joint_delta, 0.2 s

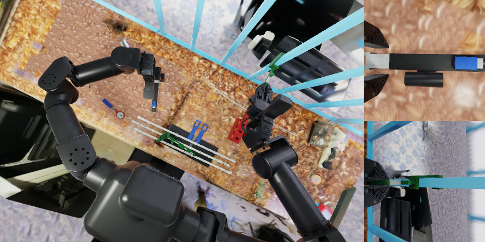R joints 38 -126 -37 -126 -130 -1 -44, 575 -191 282, 82 7 -57, 9 -100 0, 8. L joints -60 61 -70 -103 -22 -23 -82, 405 257 20, 1 0 -100, -45 89 -1, 45. Camera 295 32 996, -1 -1 -100, 52 -86 0

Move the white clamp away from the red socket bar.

R500500500500500500500492 L502498498502497498503501
